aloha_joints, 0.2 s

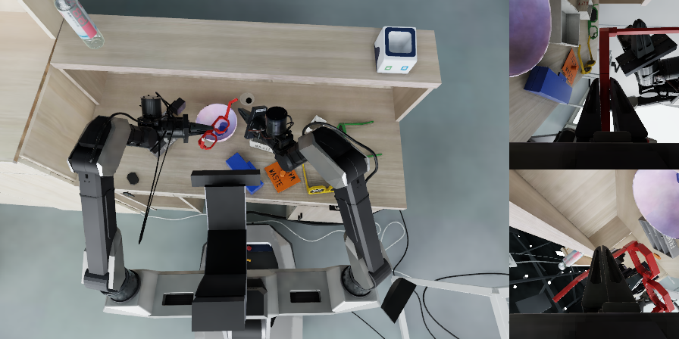R joints 34 127 -64 -58 2 112, 476 -12 201, 74 59 -31, -55 27 -79, 0. L joints -11 128 -72 -23 -67 -44, 432 99 170, 10 -97 -24, 3 -24 97, 10. Camera 30 -49 1002, 30 0 -95, -2 -100 -1
[-0.185, 2.238, -1.263, -0.404, -1.166, -0.761, 0.09, 0.602, 2.209, -1.118, -1.004, 0.036, 1.954, 0.00]

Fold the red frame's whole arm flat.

[-0.185, 2.238, -1.262, -0.402, -1.167, -0.761, 0.00, 0.609, 2.223, -1.163, -0.974, 0.029, 1.953, 0.00]
